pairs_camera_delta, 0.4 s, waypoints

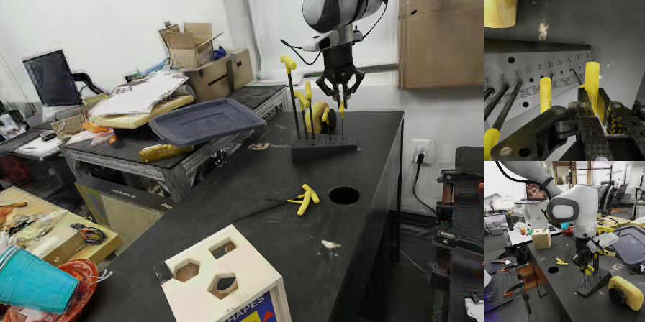R 291 -166 864, 25 86 45, 89 -2 -46, 13. Camera 463, -22 -86 -47

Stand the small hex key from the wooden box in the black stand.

position x=-2 y=+7 z=+6 rotation rx=+0.3 ry=-0.1 rz=+0.1 grip=-13
